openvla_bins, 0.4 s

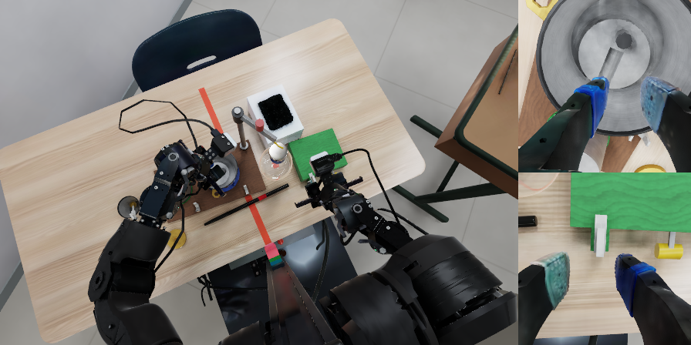R 153 25 677, -13 -26 96, 93 -38 2, 27. L -117 -8 667, 18 5 98, 64 75 -15, 23. Camera 770, 0 -20 -98

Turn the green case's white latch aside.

131 131 135 120 137 136 75 128 128 128 128 128 128 63
